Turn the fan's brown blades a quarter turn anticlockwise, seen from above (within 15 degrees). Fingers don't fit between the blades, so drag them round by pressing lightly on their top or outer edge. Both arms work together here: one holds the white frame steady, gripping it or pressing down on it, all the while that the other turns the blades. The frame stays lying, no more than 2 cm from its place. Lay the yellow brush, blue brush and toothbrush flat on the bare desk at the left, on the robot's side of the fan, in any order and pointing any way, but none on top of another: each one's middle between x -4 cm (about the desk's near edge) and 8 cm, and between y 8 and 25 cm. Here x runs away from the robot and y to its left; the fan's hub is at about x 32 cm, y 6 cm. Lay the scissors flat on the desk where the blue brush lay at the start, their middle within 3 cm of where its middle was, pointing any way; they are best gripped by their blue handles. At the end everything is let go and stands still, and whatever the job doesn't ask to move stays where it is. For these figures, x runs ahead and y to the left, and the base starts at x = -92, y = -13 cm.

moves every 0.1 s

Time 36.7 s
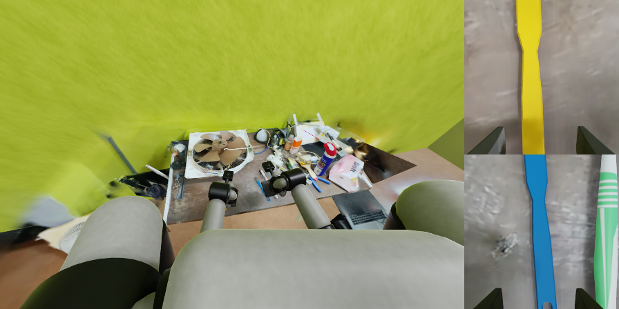C546 R540660352486591540595501532034e570607258 L494665342509591540598499482034e476610247

L498504506
L497503506
L497505505
L497505506
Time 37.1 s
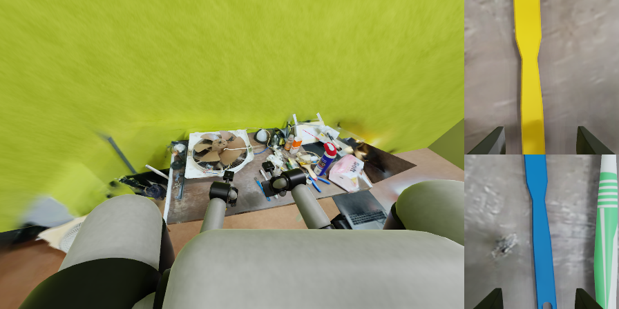C546 R540660352486591540595501532034e570607258 L494668344509591540598499481034e476610248

L497504505
L498504505
L498505506
L498504505
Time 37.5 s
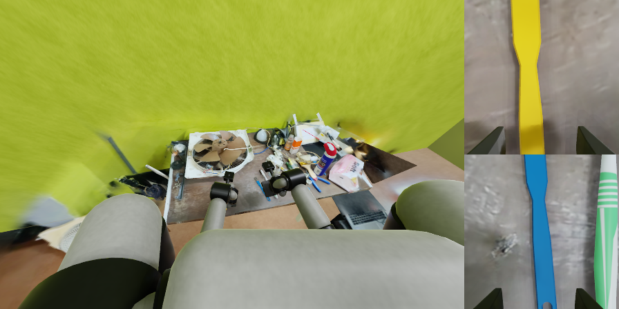C546 R540660352486591540595501532034e570607258 L494670345509591540598499481034e476610249

L497504506
L498505506
L497504505
L498502505
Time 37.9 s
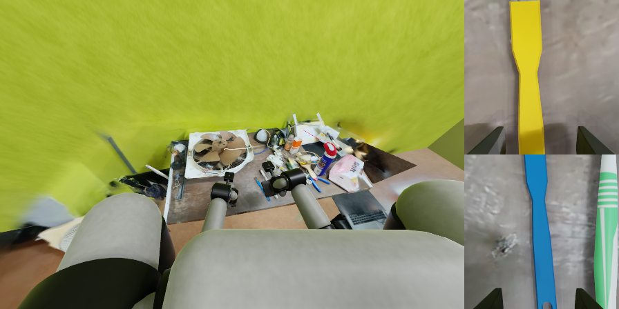C546 R540660352486591540595501532034e570607258 L494672346509591540598499481034e476610250

L497502505
L498501504
L497501504
L498501504
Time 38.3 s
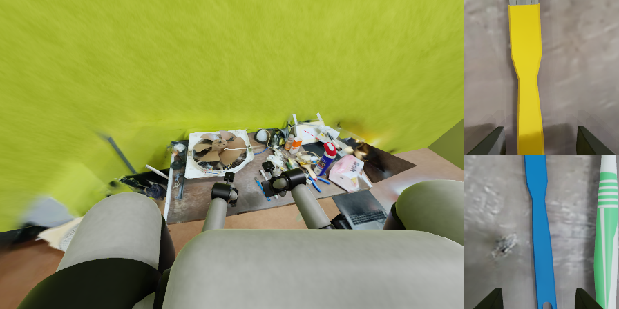C546 R540660352486591540595501532034e570607258 L494673346509591540598499481034e477610251

L497501504
L497501504
L497501504
L497501504
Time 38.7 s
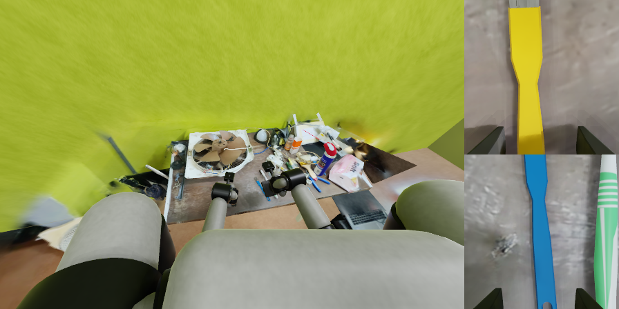C546 R540660352486591540595501532034e570607258 L494673347509591540598499481034e477610251

L500500500
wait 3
L498499501
L499499501
L499498501500500500465
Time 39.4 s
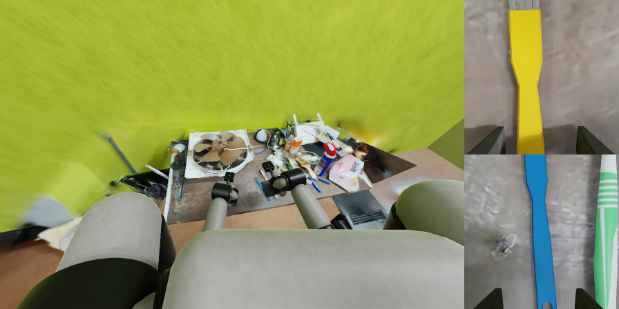C546 R540660352486591540595501532034e570607258 L494673347508591541598499481027e477610251

L499498501500500500465
L500499500500500500480
L500499500500500500489
L500499500500500500489
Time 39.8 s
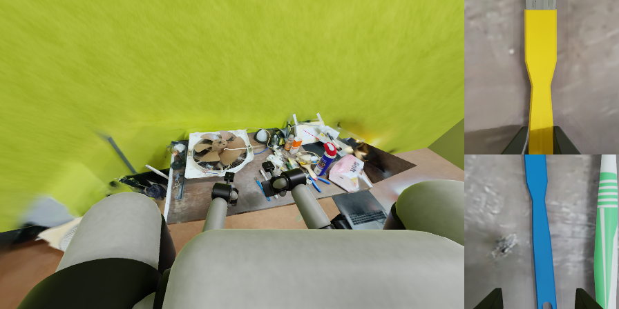C546 R540660352486591540595501532034e570607258 L494673347508591541598499481011e477610251

L500499500500500500489
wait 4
L499487498
L499475495
L487472495501498500490
L475479492500496500490
